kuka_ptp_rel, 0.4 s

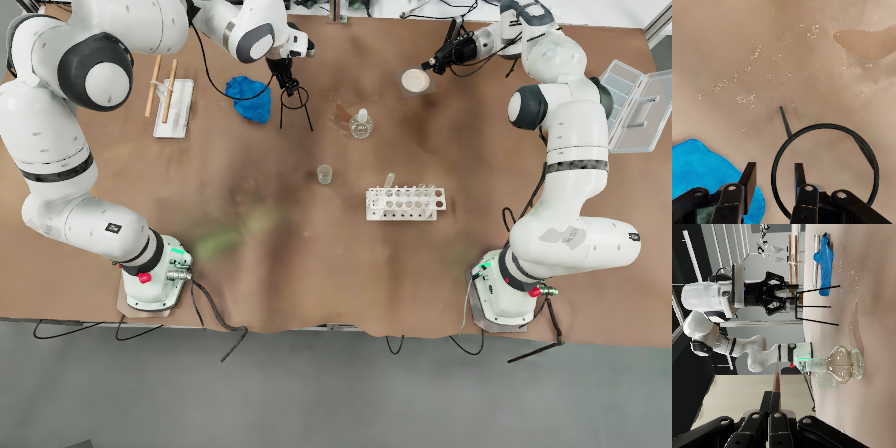R joints -2 71 -4 -52 75 63 -38, 618 -277 162, -47 88 0, -1 0 -100, 3. L joints -17 27 -19 -107 12 135 8, 543 164 124, 3 -4 -100, -75 -67 0, 34. Camera -227 -6 1080, 32 0 -95, 4 -100 2

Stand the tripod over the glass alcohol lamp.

R: GRIP(0.2)
L: PTP_REL {A1 -0.01, A2 0.00, A3 0.01, A4 0.00, A5 -0.05, A6 0.02, A7 0.04}
L: GRIP(0.0)
